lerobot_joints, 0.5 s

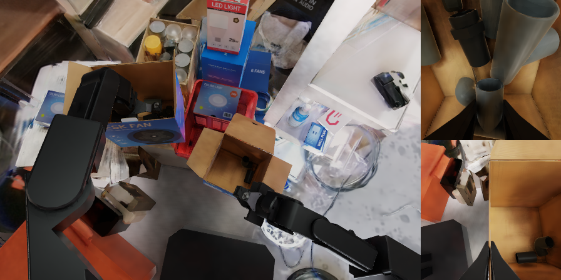R joints -56 31 72 -108 -62 5 54, 389 18 308, 19 66 -72, 96 -26 1, 2. L joints 87 -27 -112 21 45 -80 -34, 575 397 285, -5 17 -98, -98 -19 2, 29. Camera 349 86 976, 27 5 -96, 17 -99 0
{"right_j1.pos": -55.6, "right_j2.pos": 31.0, "right_j3.pos": 72.1, "right_j4.pos": -108.2, "right_j5.pos": -61.9, "right_j6.pos": 5.2, "right_j7.pos": 53.6, "right_grip.pos": 2, "left_j1.pos": 87.5, "left_j2.pos": -27.2, "left_j3.pos": -111.6, "left_j4.pos": 20.9, "left_j5.pos": 44.6, "left_j6.pos": -80.3, "left_j7.pos": -34.2, "left_grip.pos": 29}

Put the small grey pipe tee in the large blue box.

{"right_j1.pos": -55.6, "right_j2.pos": 31.0, "right_j3.pos": 72.1, "right_j4.pos": -108.2, "right_j5.pos": -61.9, "right_j6.pos": 5.2, "right_j7.pos": 53.6, "right_grip.pos": 0, "left_j1.pos": 87.3, "left_j2.pos": -27.3, "left_j3.pos": -111.7, "left_j4.pos": 21.1, "left_j5.pos": 42.9, "left_j6.pos": -80.5, "left_j7.pos": -31.6, "left_grip.pos": 0}
